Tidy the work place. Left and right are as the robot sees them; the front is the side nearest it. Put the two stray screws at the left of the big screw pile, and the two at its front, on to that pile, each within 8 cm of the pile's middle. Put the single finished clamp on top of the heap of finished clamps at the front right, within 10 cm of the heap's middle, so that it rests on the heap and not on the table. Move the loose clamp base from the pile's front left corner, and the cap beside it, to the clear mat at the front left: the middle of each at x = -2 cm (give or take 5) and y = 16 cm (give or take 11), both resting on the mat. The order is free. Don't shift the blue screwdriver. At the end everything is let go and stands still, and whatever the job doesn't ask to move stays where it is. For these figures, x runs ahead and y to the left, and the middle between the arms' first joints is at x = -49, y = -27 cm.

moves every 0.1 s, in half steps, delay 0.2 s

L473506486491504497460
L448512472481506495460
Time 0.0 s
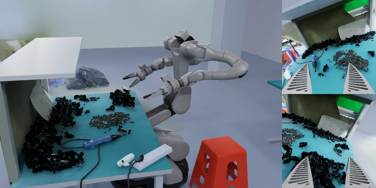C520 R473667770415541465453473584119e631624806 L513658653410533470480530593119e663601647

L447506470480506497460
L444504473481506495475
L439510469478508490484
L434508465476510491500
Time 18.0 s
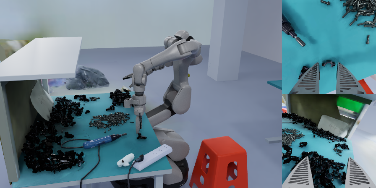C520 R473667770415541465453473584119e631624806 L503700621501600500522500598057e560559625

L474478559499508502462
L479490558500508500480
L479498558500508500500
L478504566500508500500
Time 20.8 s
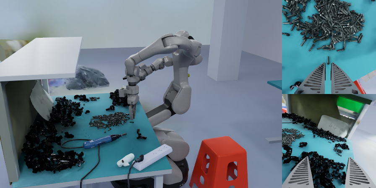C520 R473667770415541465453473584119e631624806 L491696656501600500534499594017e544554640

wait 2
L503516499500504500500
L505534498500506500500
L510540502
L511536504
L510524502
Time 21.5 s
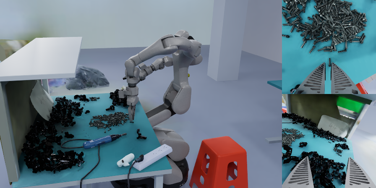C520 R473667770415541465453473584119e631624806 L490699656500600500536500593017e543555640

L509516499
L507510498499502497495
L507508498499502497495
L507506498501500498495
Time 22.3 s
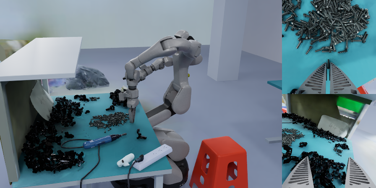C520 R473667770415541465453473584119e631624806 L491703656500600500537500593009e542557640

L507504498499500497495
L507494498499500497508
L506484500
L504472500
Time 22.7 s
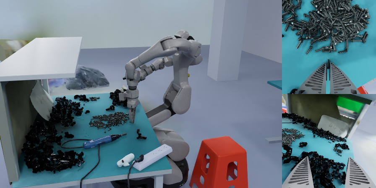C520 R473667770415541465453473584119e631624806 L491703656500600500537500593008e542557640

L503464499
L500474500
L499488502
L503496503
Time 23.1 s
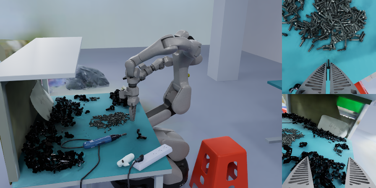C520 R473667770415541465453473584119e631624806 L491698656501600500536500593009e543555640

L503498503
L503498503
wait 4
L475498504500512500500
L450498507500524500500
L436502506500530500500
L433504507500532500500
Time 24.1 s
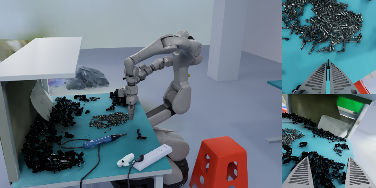C520 R473667770415541465453473584119e631624806 L488696657500600500542500591009e542554642

L457504506498520499500
L453504511500522500500
L442502506500526500500
L453504506500520500500
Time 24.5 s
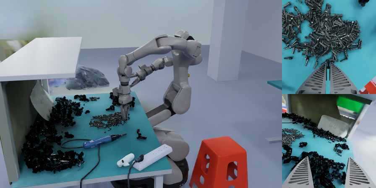C520 R473667770415541465453473584119e631624806 L477696657501600500558500581009e535556649

L459506506500518500500
L463508503500518500500
L466508505499516502500
L473508503499512502500
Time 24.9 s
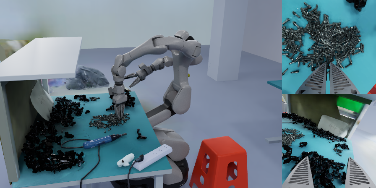C520 R473667770415541465453473584119e631624806 L468696659501600500570499572009e530558656

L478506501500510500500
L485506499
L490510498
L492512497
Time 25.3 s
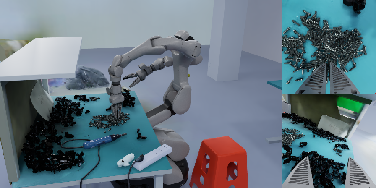C520 R473667770415541465453473584119e631624806 L463696659501600500575499566009e528560660

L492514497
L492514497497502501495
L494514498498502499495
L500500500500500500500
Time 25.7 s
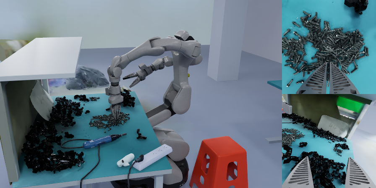C520 R473667770415541465453473584119e631624806 L462698660501600500575499566003e527562661

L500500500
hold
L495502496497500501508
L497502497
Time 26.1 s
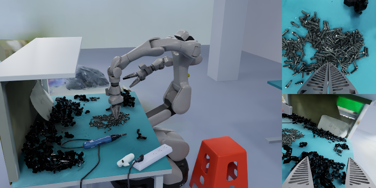C520 R473667770415541465453473584119e631624806 L462698660501600500575499566000e527563662

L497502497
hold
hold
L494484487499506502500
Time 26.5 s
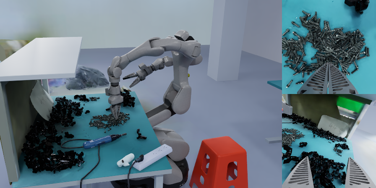C520 R473667770415541465453473584119e631624806 L462698660501600499575500566000e527562662

L491466473499510502500
L482470451497520503519
L475486435495530507519
L481494454498522506512
L482498455499522504500
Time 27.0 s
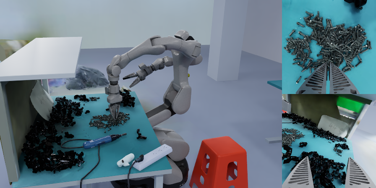C520 R473667770415541465453473584119e631624806 L459694653499600497582502557011e528560661

L478502439496528505500
L485504454496520505500
L486506457497522503500
L482506440496528505500e507522470
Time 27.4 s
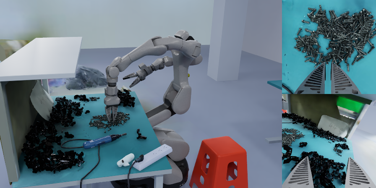C520 R473667770415541465453473584119e631624806 L455694642495600495590507543017e529562657

L488506453497520503500e508518473
L493508461499516502500
L491506460497520503500
L492506459497518503500
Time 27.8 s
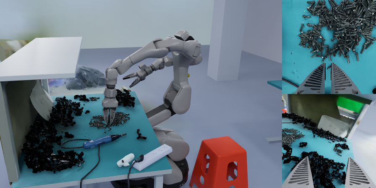C520 R473667770415541465453473584119e631624806 L451695632491599494595511528017e530564653

L493506467499514502500
L499506480500508500500
L502506484498508499500
L501504481498508499500
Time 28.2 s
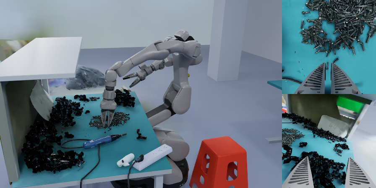C520 R473667770415541465453473584119e631624806 L449695626488599494598513517017e530567652

L499504480498508499500
L500504483498506499500
L503506486498506499500
L502504488498506499500
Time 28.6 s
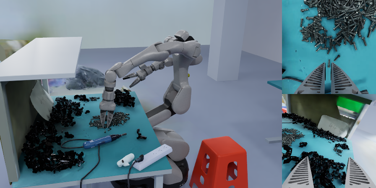C520 R473667770415541465453473584119e631624806 L448695623487599493598514513017e530569651

L500504487498506499500
L501504485498506499500
L503504491
L506504496
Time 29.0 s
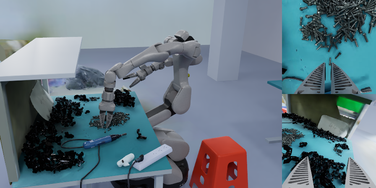C520 R473667770415541465453473584119e631624806 L447695621486599493599514509017e529570651

L506504496
L505504498
L505504498
L505502498
L503502497
hold
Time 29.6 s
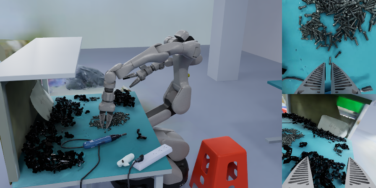C520 R473667770415541465453473584119e631624806 L447696620486599493599514508017e529571651

hold
hold
hold
L501516498502498501500
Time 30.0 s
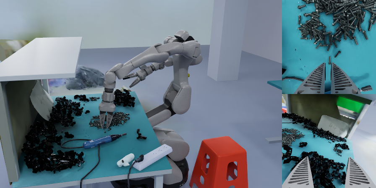C520 R473667770415541465453473584119e631624806 L447696620487599493599514508017e529572651

L500532494501494503500
L499534497
L500528500
L497516501
L495508502
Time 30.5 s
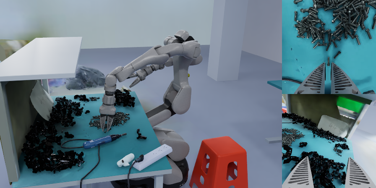C520 R473667770415541465453473584119e631624806 L448701619486599493599514509017e529575651

L493502502500498500495
L495502502502498501495
L495502502501500503495
L496498505501500503495
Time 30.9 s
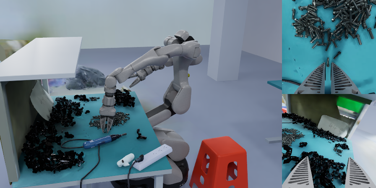C520 R473667770415541465453473584119e631624806 L448703619487599492599514510017e528576652

L496498505501500503495
L495498502499500502495
L496498500500500500495
L496498500500500500495
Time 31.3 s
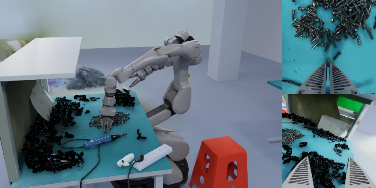C520 R473667770415541465453473584119e631624806 L448703619487599493599514510009e529576651

L497490503502500501508
L499480504
L497468503
L497462501
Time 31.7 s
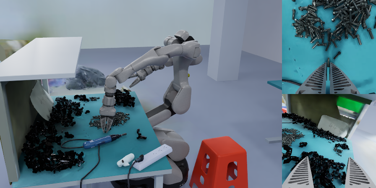C520 R473667770415541465453473584119e631624806 L448702619487599493599514510008e529576651

L498474499
L499488497
L501496496
L501496496
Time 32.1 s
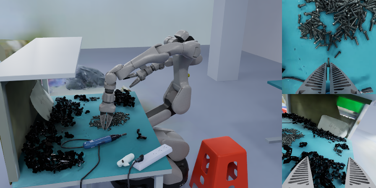C520 R473667770415541465453473584119e631624806 L447697620486599493598515509008e530572651

L501498496
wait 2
L497498525
L496496552501500496500
L493494572502502494500
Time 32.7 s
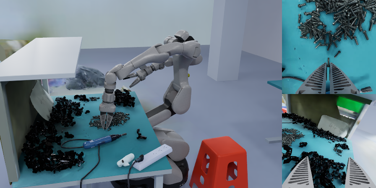C520 R473667770415541465453473584119e631624806 L448697620486599493598514510008e529571651

L492496578503502492500
L493498570502502494500
L494498568502502494500
L498500576504502495500
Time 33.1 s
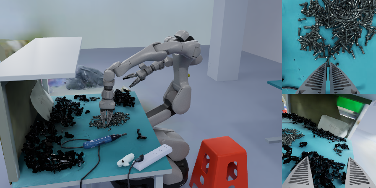C520 R473667770415541465453473584119e631624806 L447696632490599494599510510008e527570656

L495498577504504495500e490502522
L496498575503504492500
L499502572503502492500
L496504569502502494500
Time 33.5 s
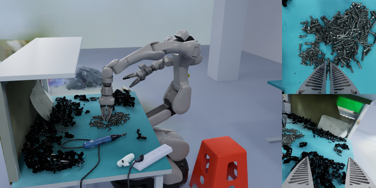C520 R473667770415541465453473584119e631624806 L446695645493600497599507509008e526569660

L496502545
L499506538
L499506538501500496500
L497506542
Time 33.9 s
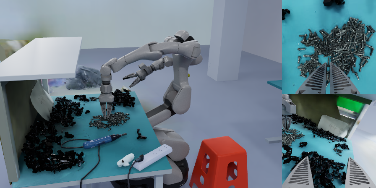C520 R473667770415541465453473584119e631624806 L445695657498600498600503508008e523571667

L498508535
L498508527
L499506519
L499510515
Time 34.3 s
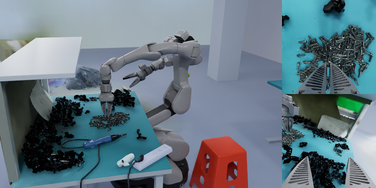C520 R473667770415541465453473584119e631624806 L445696663499600498600501509009e522572670

L498512512
L498514510
L497512509
L497512509
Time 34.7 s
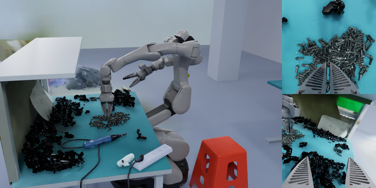C520 R473667770415541465453473584119e631624806 L445697665499600498600501508009e522573671

L497512509
L497510508
L498506506502502501514
L497502503502502501511
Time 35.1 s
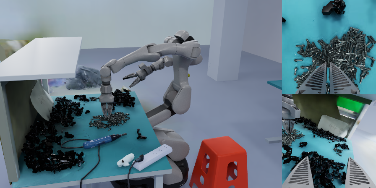C520 R473667770415541465453473584119e631624806 L445699666500600498600501508009e521574672

L497502503502500501506e498504510
L499502504e498504510
L492496505
L495498502
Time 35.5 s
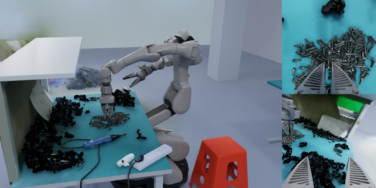C520 R473667770415541465453473584119e631624806 L446700666500600499600500509018e521575672

hold
hold
hold
hold
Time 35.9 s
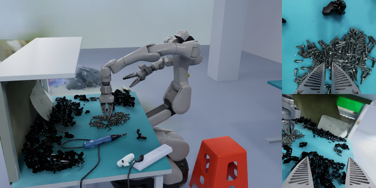C520 R473667770415541465453473584119e631624806 L445699666499600499600501508018e521575673

hold
hold
L515482501
L529466502
L552470498
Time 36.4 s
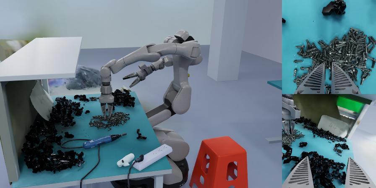C520 R473667770415541465453473584119e631624806 L445699667499600499600501508018e522573672

L567484497498502499500
L567492497
L566494499
L571498498
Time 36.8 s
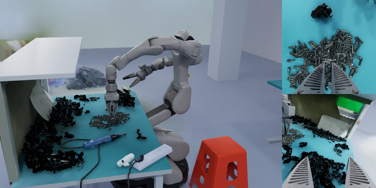C520 R473667770415541465453473584119e631624806 L456696667499600499600501507018e526561665

L570498500e534466453
L566498501e534474455
L558500500
L548500498
